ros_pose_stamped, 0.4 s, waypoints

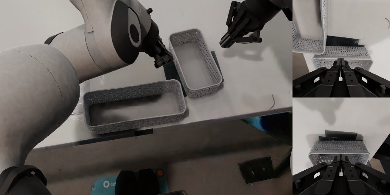R 717 -227 107, -14 49 -86, -97 -23 2, 1. L 682 -73 107, 10 -49 -87, 97 23 -2, 1. Camera 170 6 863, 47 -3 -88, -6 -100 0
right_pose: {position: {x: 0.7166, y: -0.2270, z: 0.1075}, orientation: {x: -0.755, y: 0.599, z: 0.214, w: 0.156}}
right_gripper: {position: 0.0014}
left_pose: {position: {x: 0.6820, y: -0.0727, z: 0.1068}, orientation: {x: 0.596, y: 0.761, z: -0.167, w: 0.195}}
left_gripper: {position: 0.0013}

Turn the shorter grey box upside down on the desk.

right_pose: {position: {x: 0.7263, y: -0.2206, z: 0.0519}, orientation: {x: -0.754, y: 0.603, z: 0.203, w: 0.162}}
right_gripper: {position: 0.0004}
left_pose: {position: {x: 0.6906, y: -0.0828, z: 0.0525}, orientation: {x: 0.603, y: 0.755, z: -0.164, w: 0.201}}
left_gripper: {position: 0.0002}
